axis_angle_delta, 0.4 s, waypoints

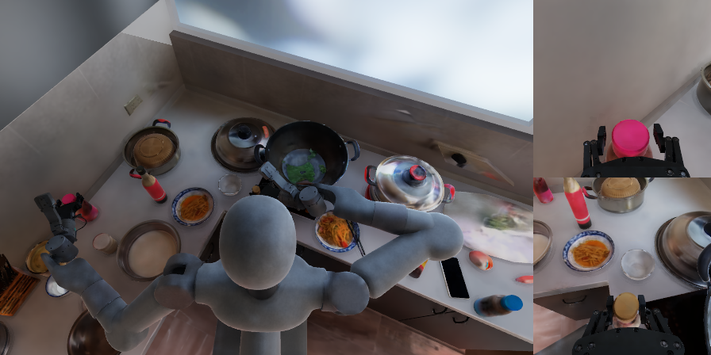R 350 47 232, 39 73 -56, 88 -47 0, 32. L 298 784 152, 83 48 -29, 50 -86 0, 64. Camera -130 -17 1145, 51 3 -86, 7 -100 1

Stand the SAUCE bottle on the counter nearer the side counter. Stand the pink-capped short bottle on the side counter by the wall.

right position: 0.2 0.0 -0.5; rotation: -0.08 -0.41 -0.91 0.7; gripper: 6.0
left position: -0.1 0.0 -0.4; rotation: -0.15 0.99 0.02 0.7; gripper: 7.0
